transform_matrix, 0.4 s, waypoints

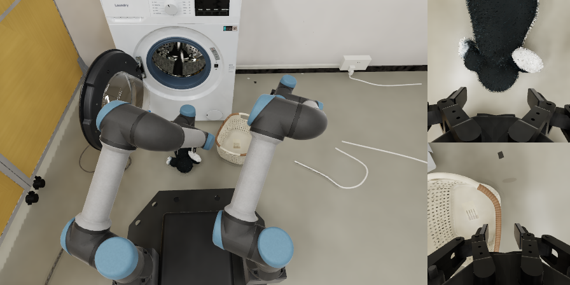R 727 -404 237, -4 19 -98, -38 -91 -16, 38. L 595 64 163, -19 12 -97, 13 -98 -15, 85. Camera -182 -39 1388, 56 -4 -83, -6 -100 0
right matrix: 0.925 -0.377 -0.037 0.727 -0.364 -0.911 0.193 -0.404 -0.106 -0.165 -0.981 0.237; gripper: 0.038
left matrix: 0.973 0.131 -0.188 0.595 0.156 -0.980 0.124 0.064 -0.168 -0.150 -0.974 0.163; gripper: 0.085

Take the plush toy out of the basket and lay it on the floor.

right matrix: 0.926 -0.377 -0.033 0.728 -0.365 -0.912 0.187 -0.404 -0.101 -0.161 -0.982 0.237
left matrix: 0.974 0.145 -0.174 0.587 0.170 -0.975 0.142 0.062 -0.149 -0.168 -0.974 0.155
